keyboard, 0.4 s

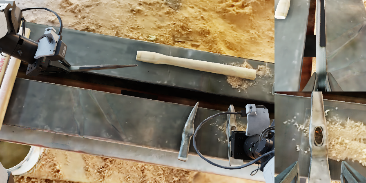R 351 798 200, 3 92 39, 100 -2 -2, 50. L -127 764 383, 80 59 -10, -11 -2 -99, 12. Camera 862, 8 92 38, 100 -9 0

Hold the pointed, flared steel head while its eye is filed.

L> x12
